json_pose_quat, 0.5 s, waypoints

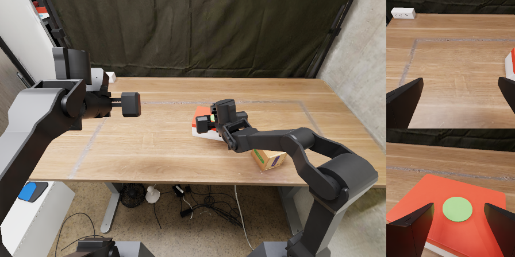R 480 -70 112, 89 12 -44, 14 -99 1, 58. L 355 250 279, 78 1 -63, 1 -100 0, 86. Camera -57 16 618, 68 1 -73, 1 -100 -1
{"right": {"position": [0.480, -0.070, 0.112], "rotation": [0.032, -0.845, -0.061, -0.530], "gripper": 0.058}, "left": {"position": [0.355, 0.250, 0.279], "rotation": [0.003, -0.902, -0.006, -0.431], "gripper": 0.086}}

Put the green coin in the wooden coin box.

{"right": {"position": [0.502, -0.066, 0.097], "rotation": [0.034, -0.843, -0.059, -0.533], "gripper": 0.059}}
